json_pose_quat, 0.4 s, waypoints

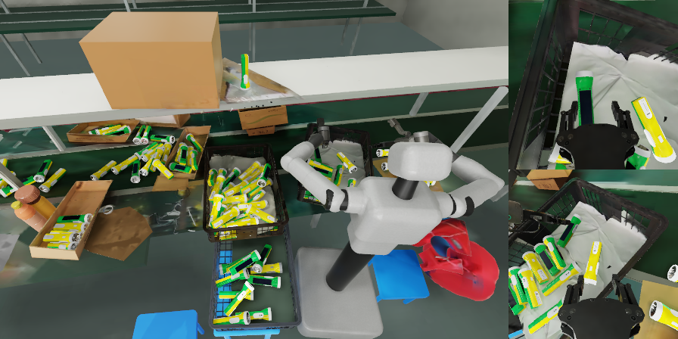R 536 -133 219, 52 53 -67, 56 -80 -21, 50. L 652 139 107, 58 -16 -80, -2 -98 17, 61. Camera -573 515 1195, 67 3 -74, 5 -100 1
{"right": {"position": [0.536, -0.133, 0.219], "rotation": [0.210, -0.883, -0.233, -0.350], "gripper": 0.050}, "left": {"position": [0.652, 0.139, 0.107], "rotation": [0.087, 0.949, 0.015, 0.302], "gripper": 0.061}}

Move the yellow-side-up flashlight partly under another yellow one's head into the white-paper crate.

{"right": {"gripper": 0.051}, "left": {"position": [0.606, 0.169, 0.177], "rotation": [0.111, 0.935, -0.080, 0.328], "gripper": 0.062}}
